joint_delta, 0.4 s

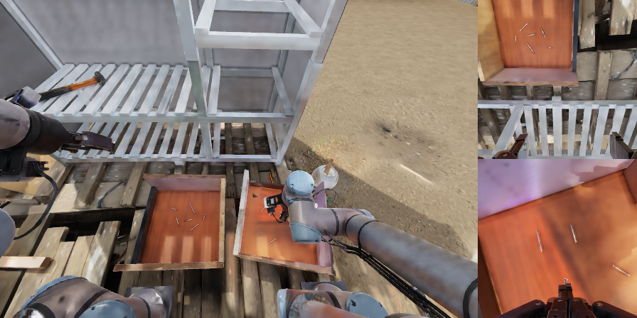R joints 87 -91 146 -148 -95 -63, 339 -219 154, 7 -9 -99, -87 49 -11, 1. L joints 71 -126 112 -103 -81 -16, 378 367 553, 47 0 -88, 0 100 0, 87. Camera 86 3 897, 59 -2 -81, -2 -100 1

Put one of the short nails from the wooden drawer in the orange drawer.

R433734548211491289499 L500500500500500500501
